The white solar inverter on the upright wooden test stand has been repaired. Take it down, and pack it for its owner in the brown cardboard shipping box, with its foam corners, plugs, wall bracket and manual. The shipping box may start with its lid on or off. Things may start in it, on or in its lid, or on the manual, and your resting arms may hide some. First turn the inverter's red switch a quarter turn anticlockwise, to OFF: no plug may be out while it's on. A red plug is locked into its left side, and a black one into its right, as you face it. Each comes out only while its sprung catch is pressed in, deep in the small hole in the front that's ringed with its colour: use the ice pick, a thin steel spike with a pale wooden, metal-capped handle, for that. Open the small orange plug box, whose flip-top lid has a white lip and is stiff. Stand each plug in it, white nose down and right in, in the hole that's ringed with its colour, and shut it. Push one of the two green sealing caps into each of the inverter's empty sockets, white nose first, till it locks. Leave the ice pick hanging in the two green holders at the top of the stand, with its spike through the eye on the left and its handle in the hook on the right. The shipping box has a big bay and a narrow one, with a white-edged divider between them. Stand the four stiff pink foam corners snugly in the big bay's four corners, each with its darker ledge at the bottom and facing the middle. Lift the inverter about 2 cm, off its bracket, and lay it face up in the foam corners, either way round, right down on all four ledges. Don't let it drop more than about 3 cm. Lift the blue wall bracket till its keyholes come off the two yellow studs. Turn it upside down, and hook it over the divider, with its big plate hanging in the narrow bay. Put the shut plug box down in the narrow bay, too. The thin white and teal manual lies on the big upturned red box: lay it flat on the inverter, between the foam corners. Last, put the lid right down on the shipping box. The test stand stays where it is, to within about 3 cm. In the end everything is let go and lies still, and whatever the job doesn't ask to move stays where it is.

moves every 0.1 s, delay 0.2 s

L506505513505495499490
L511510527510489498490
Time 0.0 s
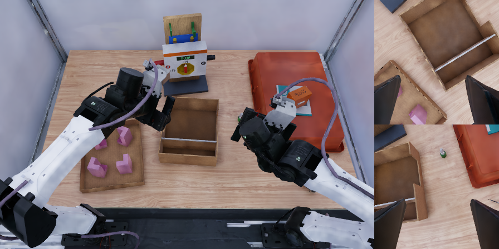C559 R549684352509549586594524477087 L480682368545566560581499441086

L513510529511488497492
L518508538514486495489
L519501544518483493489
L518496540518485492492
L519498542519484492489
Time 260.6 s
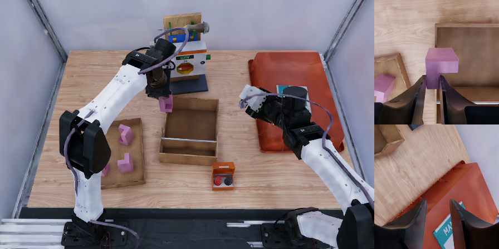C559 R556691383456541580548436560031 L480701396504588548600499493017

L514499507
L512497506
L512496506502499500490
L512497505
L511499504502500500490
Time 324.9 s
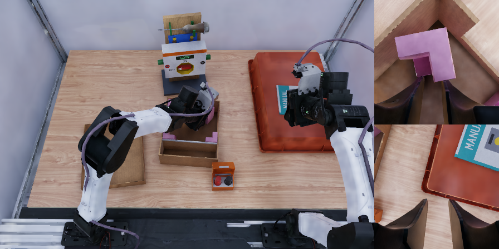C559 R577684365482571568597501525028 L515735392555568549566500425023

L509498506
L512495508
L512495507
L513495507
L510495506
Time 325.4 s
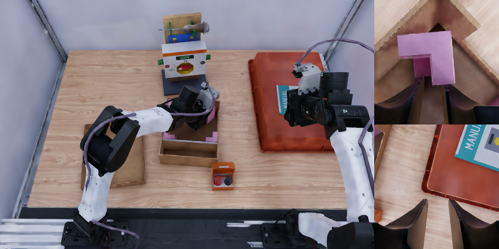C559 R577684365482571568597501525028 L517736393555568549566500425023

L510495505
L511495504
L510495503
L509495502
L507495500
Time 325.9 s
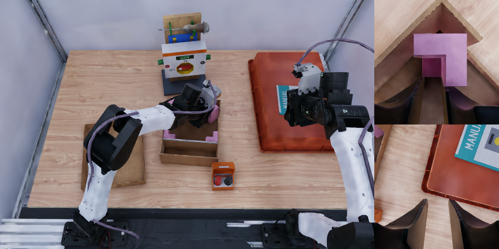C559 R577684365482571568597501525028 L518736396556567549566500425023

L507495500
L507495500
L507495500
L506495499
L505496499
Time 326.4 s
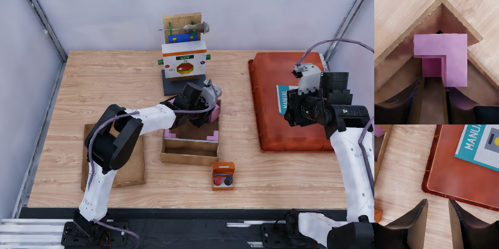C559 R577684365482571568597501525028 L519736396556567549566500425023

L502497500
L501497501
L500498502
L500498502
L500498502
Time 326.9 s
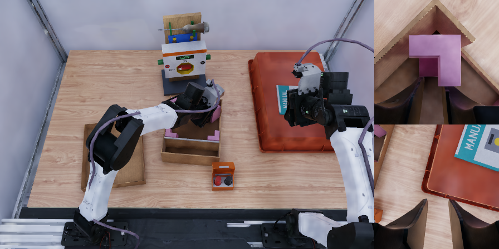C559 R577684365482571568597501525028 L520735395556568548565500424023

L499499501
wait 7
L499499501500500500507
L500499501500500500507
L500499501500500500506
hold
hold
hold
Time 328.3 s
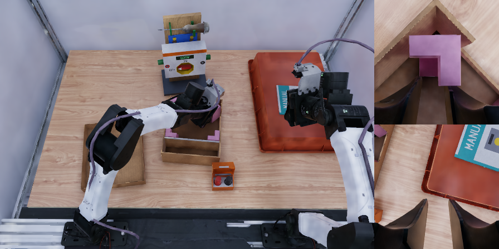C559 R577684365482571568597501525029 L520735395556568548565500424029

L499495498
L497491496
L495485494
L493478492
L492468491
L491460490
L491456490
L491457490
L496458483497501502514
L499459475495501503514
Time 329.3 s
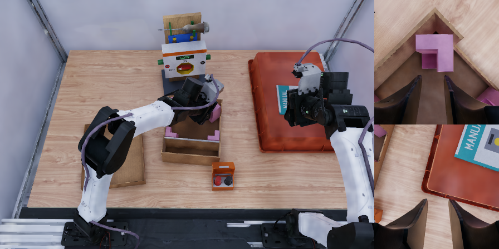C559 R577684365482571568597501525029 L519724394556567549565500424029

L502473479495501503510
L504487484496501503500
L503499490497500502500
L501506495497499502500
L503508497497499502500
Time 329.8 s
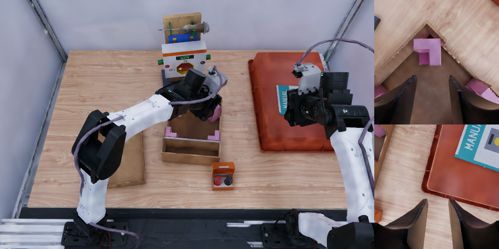C559 R577684365482571568597501525029 L520715391556568547564500423043

L505510499497499502500
L506513499497500502500
L505515497496500502500
L503513495496500502500
L503509495497500502500
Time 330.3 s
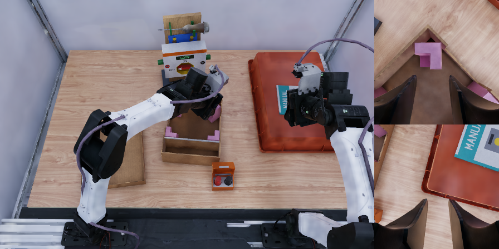C559 R577684365482571568597501525029 L521716392556568547565500424043

L502506495
L502506495
L502508494497500502500
L501508494497500502500
L500507496
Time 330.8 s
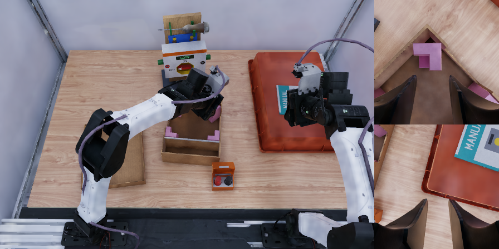C559 R577684365482571568597501525029 L522716392556569547565500424043

L499504498
L498501500
hold
hold
hold
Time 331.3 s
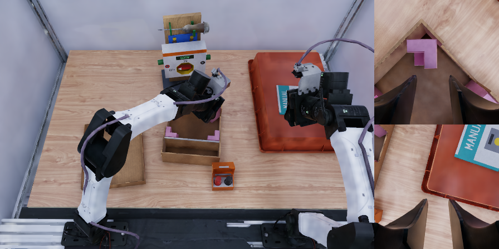C559 R577684365482571568597501525029 L522718391554571545565499424043

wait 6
L504503504
L507507507
L509510508
L507511507
L506511506
L507507507
L508505507
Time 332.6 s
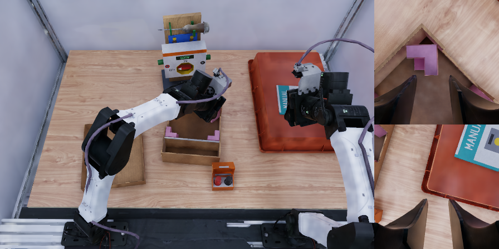C559 R577684365482571568597501525029 L523721392554572545565499424043

L508507507
L508508507
L508508507
L507505506
L505502504
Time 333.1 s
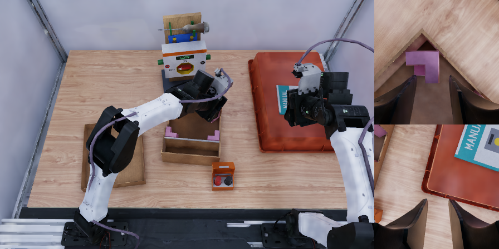C559 R577684365482571568597501525029 L525723394554572545565499424043

L504500503
L504500503
L504500503
L504500502
L503501501
L502501500
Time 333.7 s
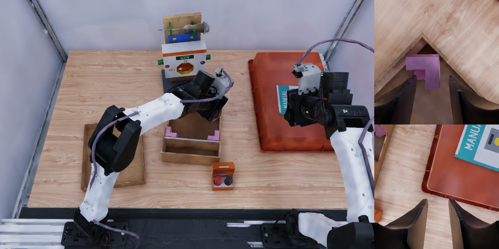C559 R577684365482571568597501525029 L526723395554571545565499424043

hold
hold
hold
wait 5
L500501500500500500460
L500501500500500500460
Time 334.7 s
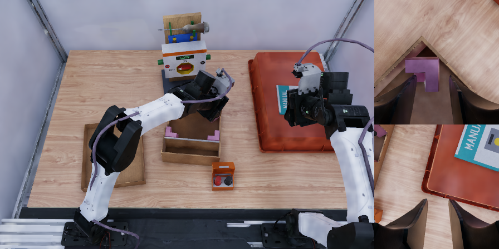C559 R577684365482571568597501525029 L526723395555570546565499424043

L499501500500500500469
L499501500500500500483
L500501500500500500483
L499501500500500500483
L498498499499497500490
L497495498499494501490
L497494498499487501490
L497494498499482501490
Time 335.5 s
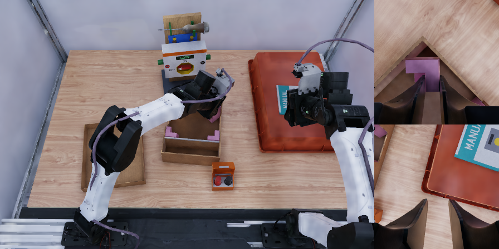C559 R577684365482571568597501525029 L526723395554570546566499425017

L496494498499478501490
L495493499499476500490
L494493500499475500490
L494493501499474500490
L494493504499473500490
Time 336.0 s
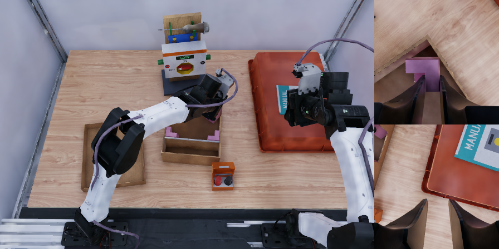C559 R577684365482571568597501525029 L527723395543571557580499440017

L495496506499473501490
L494500506498473501490
L492503505498473502490
L491504504498473502490
L491504504498473503490
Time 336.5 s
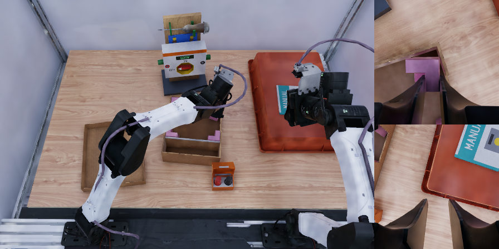C559 R577684365482571568597501525029 L528721397526570567594498465017

L491505503498478503490
L490507501499484504490
L488507498499490504490
L488504498499494504490
L490501499499496503514
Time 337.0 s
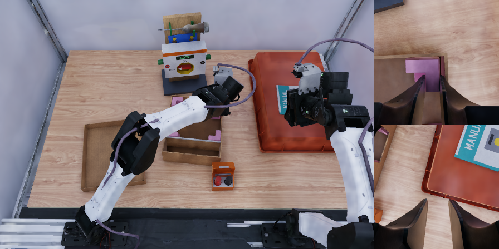C559 R577684365482571568597501525029 L529723398512570570599497486017

L490500499499497504510
L490501499499497504509
L491500499499498504500
L492501499500498503500
L494501500500498503500
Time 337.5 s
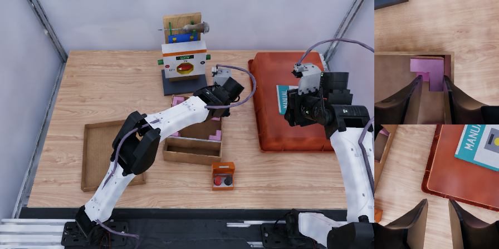C559 R577684365482571568597501525029 L528723398510571570599498489027

L496495500
L497490500
L499480500
L499474499
L498472498500503500500
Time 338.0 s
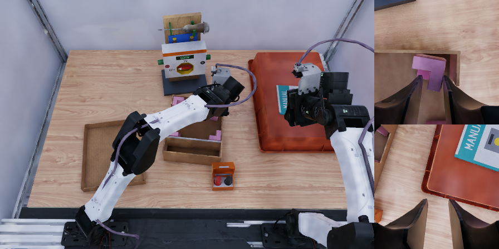C559 R577684365482571568597501525029 L526721398506571570600500490027

L497474497499506500500
L493481496498514501500
L491481497499521500500
L491480496499527499500
L490476499501530497500
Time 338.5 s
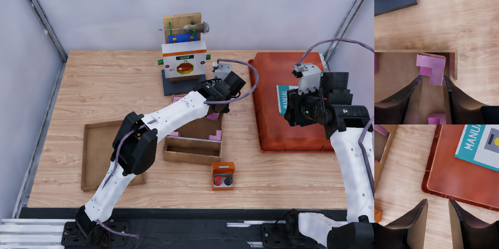C559 R577684365482571568597501525029 L526718397509573567599503484027

L494475501502532496500
L498478499502533495500
L501479497502534495500
L501480495502535495500
L500479495502535495495
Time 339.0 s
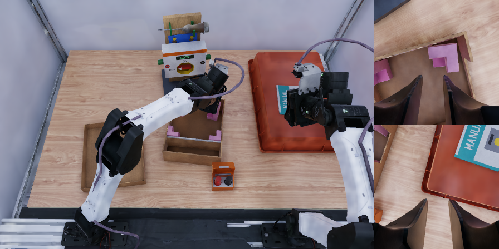C559 R577684365482571568597501525029 L520716396526577558589503455027

L500478494502534494495
L502479495503527494500
L503484494503521494500
L504488493503516495500
L504491494503514494500
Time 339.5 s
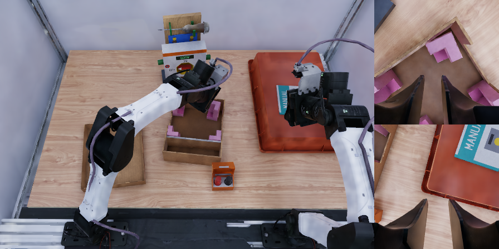C559 R577684365482571568597501525029 L518716396542578546573502432023

L503491497503512494500
L503488499504509494500
L503483501504507493500
L504482501504506493500
L504482500504506493500
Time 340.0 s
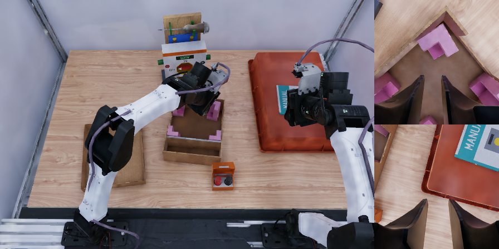C559 R577684365482571568597501525029 L518719394545579542567501426023

L503482500504505494500
L503483500504505494500
L502482501503504495500
L503485502503503495500
L502492501502501497500
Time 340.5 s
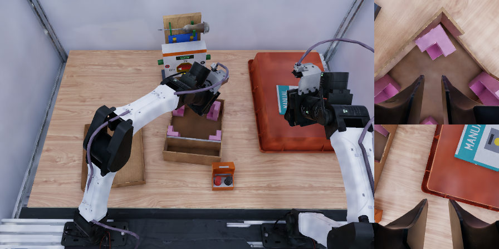C559 R577684365482571568597501525029 L518716394549577541564500423023

hold
L500505498
L500506498
L500505499
L500505499
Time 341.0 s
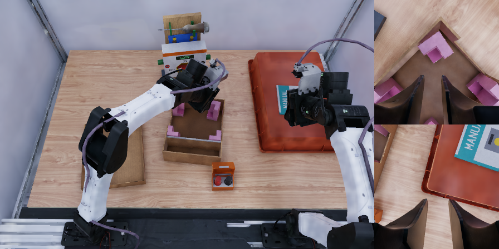C559 R577684365482571568597501525029 L519713394552574543563500423023

L500504499
L500504499
L500504499
L499504500
L499504500
R490510504500503505494 L498504500
R479520509500506510494 L499504500
R471530512499508514495 L499504500
R466537514498509517493 L499504500
R467537517499511518493 L499504500
R469535520499513518494 L499504500
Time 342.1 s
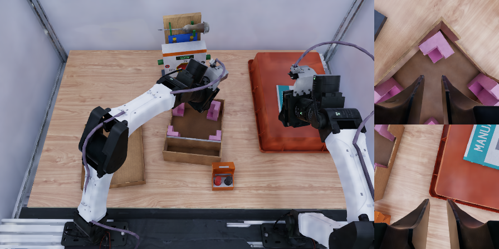C559 R571690366478570568597510521022 L519713395552574543564500423023

R468536520499513518492 L500504499
R467536521499513518493 L500503499
R468536520499513518495 L500503499
R468536520500514518500 L500503499
R468535521500514518500 L500503499
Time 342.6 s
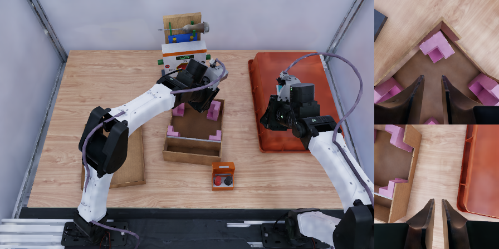C559 R559702371473567569595530508010 L519713395552574543564500423023

R468534520500514518500 L500502500
R468533520500514518490
R468533520501514519490
R469533519501513518495
R472535517501512517500
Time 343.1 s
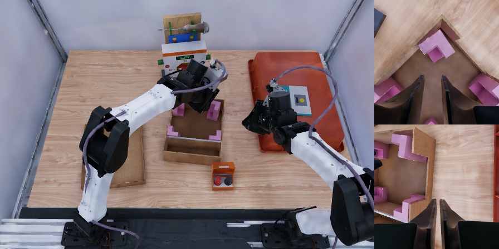C559 R547715377470563571587548495000 L518714394551575542564500423023

R474537516501512516500 L500498500
R483526511502509511500 L500498500
R489525507502506507500 L500498500
R494522505503504504500 L500498500
R497520503503503502500
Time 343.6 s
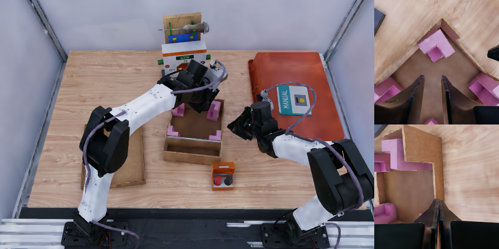C559 R538727381468560573578561484000 L518714394551575542564500423023

R498525498
R499523496
R496518497
R494516496
R491513496
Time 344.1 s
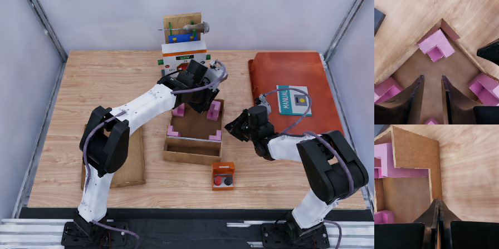C559 R537732383468557576576563485000 L518714394551575542564500423022

R491510496499499499500
R491510498
R490508499
R490507500
R488503501500498500500
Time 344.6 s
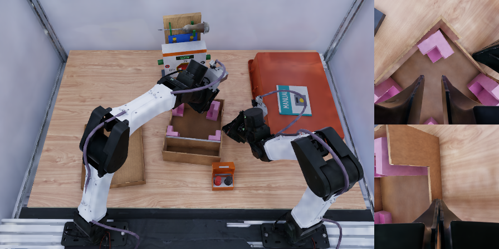C559 R535734383468558575577562485000 L518714394551575542564500423022

R487502503
R488502503
R490502502
R493503501
R495502501
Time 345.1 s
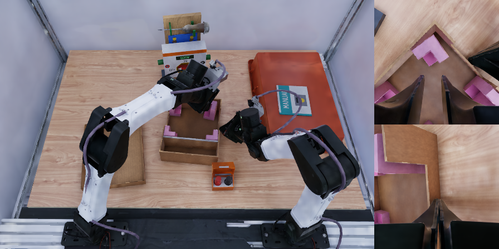C559 R532735383467557575577562486000 L518714394551575542564500423022

R495503501
R495503501
R496502500
R497501500 L501498501
L501498501
L501498501
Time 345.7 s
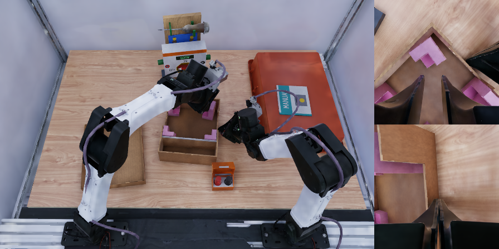C559 R531736383467558574577562486000 L518715394551575542564500423022

L500498501
L500498501
L501498501
L501498500
L494502502501509500500
L487506505501516500500
L488514504501518500500
L489523504500515500500
L496531499500511501500
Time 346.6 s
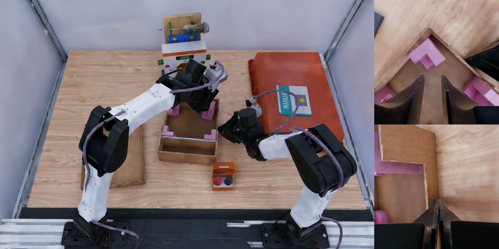C559 R531735383467558575577562486000 L516715396555574539558500418022

L504535498500508500500
L506543499500506500500
L506549501500504500500
L505548500499504500500
L504543500499503500500
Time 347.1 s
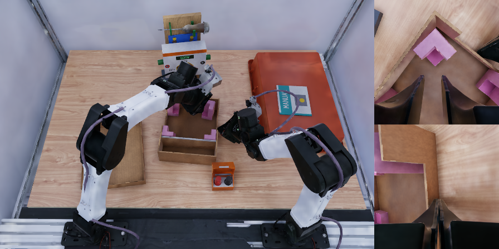C559 R531735383467558575577562486000 L514723396557574536553501415022

L504534500499503500500
L505524501500503499500
L504520500499503500500
L503519498498503500500
L502519497498503501500
